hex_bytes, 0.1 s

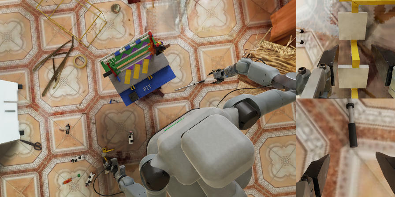R 464 1461 223, -46 88 -14, -29 0 96, 61. L -322 1510 -378, -62 68 39, 77 62 15, 42. Camera 1533, 0 100 5, 100 0 0

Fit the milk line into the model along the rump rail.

80080080080080080064A7FB8057F980080080099B
